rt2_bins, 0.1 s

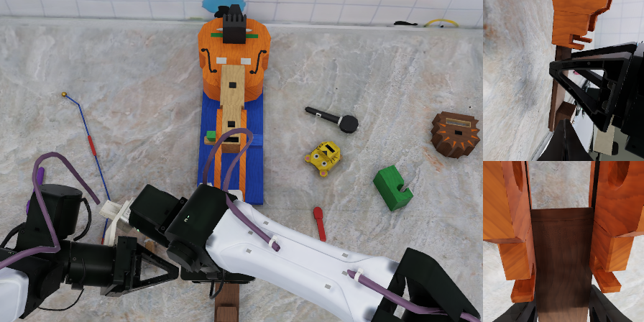R 231 14 66, 15 -13 -98, -3 -99 13, 36. L 211 96 92, 2 -93 -37, -6 -37 93, 0. Camera 1 8 841, 47 -2 -88, 1 -100 2

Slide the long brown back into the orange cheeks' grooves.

0 128 128 128 128 128 128 255 128 128 128 128 128 128 255
